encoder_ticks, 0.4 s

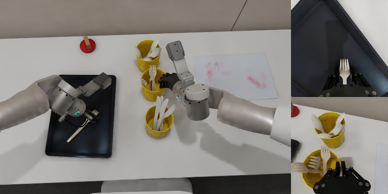R joints 85 39 -110 -104 112 9 -42, 530 -90 103, 66 23 -71, 32 -95 -2, 5. L joints -96 43 127 -95 -110 47 17, 420 182 15, 12 -10 -99, -63 -78 0, 25. Camera 149 -10 852, 38 -1 -93, -3 -100 0
3011,2493,798,869,3322,2155,1572,5,958,2533,3490,963,798,2580,2241,25

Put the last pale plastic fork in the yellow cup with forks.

3011,2493,798,869,3322,2155,1572,0,911,2553,3480,934,765,2622,2255,0
